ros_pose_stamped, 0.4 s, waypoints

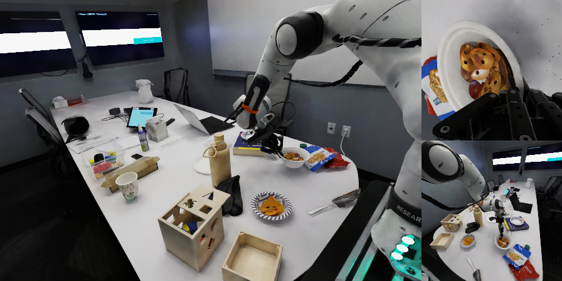R 498 -269 71, -50 -30 -81, 70 40 -58, 8. Camera 19 524 594, 72 -55 -42, -64 -76 -10
pose: {position: {x: 0.4984, y: -0.2691, z: 0.0714}, orientation: {x: -0.476, y: -0.824, z: 0.266, w: 0.151}}
gripper: {position: 0.0078}

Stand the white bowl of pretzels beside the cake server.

pose: {position: {x: 0.4607, y: -0.2129, z: 0.0849}, orientation: {x: -0.630, y: -0.712, z: 0.240, w: 0.198}}
gripper: {position: 0.0000}
